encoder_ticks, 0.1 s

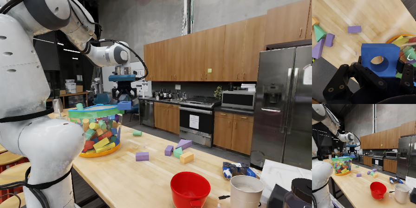R joints 9 -13 5 -122 1 111 -17, 477 133 313, 1 2 -100, -51 86 1, 74. Camera -175 -472 459, 84 51 -16, 51 -86 -3
2155,1903,2110,655,2064,3313,1856,74

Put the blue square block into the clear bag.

2175,1931,2136,715,2054,3267,1867,34
